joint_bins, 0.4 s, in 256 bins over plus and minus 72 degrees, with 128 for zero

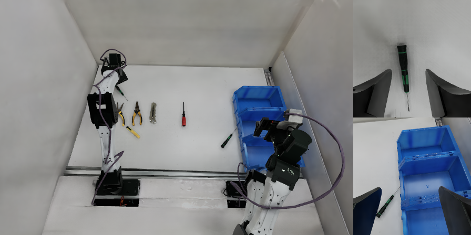R joints -27 23 43 -36 -21 -4, 211 -344 273, 96 -9 -25, -10 -99 -2, 89. L joints 4 141 124 -38 -18 -25, 591 389 64, 53 35 -77, 57 -82 2, 55. Camera -165 34 972, 50 0 -87, 1 -100 1

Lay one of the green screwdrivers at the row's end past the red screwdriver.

127 128 128 128 127 128 255 128 129 127 130 127 127 155
